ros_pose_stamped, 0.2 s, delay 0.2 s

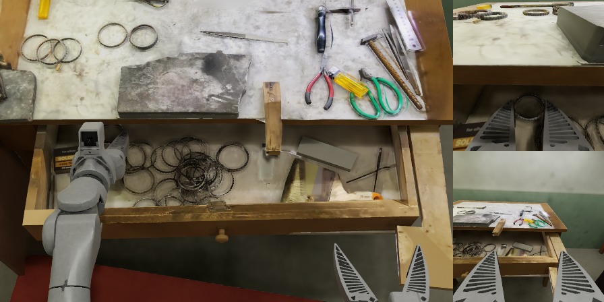R 324 -279 121, 91 -4 -42, -3 -100 3, 119. L 664 219 -116, 77 2 -63, 2 -100 -1, 58. Camera 47 -35 1060, 44 0 -90, -1 -100 0
right_pose: {position: {x: 0.3236, y: -0.2793, z: 0.1214}, orientation: {x: 0.842, y: -0.004, z: 0.540, w: 0.022}}
right_gripper: {position: 0.1185}
left_pose: {position: {x: 0.6639, y: 0.2187, z: -0.1162}, orientation: {x: -0.903, y: -0.007, z: -0.429, w: 0.008}}
left_gripper: {position: 0.0581}

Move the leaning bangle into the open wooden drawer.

left_pose: {position: {x: 0.6685, y: 0.2199, z: -0.1209}, orientation: {x: -0.902, y: -0.008, z: -0.432, w: 0.008}}
left_gripper: {position: 0.0549}
